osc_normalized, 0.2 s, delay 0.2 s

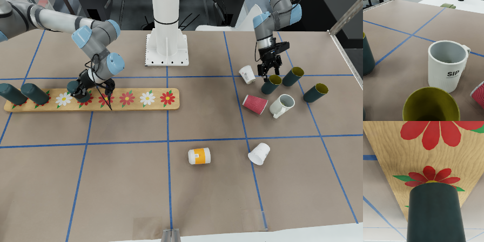R 351 -455 105, -1 -82 -58, 100 -1 0, 68. L 296 566 92, 65 37 -67, 49 -87 0, 88. Camera 856 3 810, -41 7 -91, 6 100 5

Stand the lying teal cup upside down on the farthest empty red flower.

[0.000, -0.001, -0.017, 0.000, 0.000, 0.000, 0.37, 0.033, 0.019, -0.031, 0.000, 0.000, 0.000, -1.00]
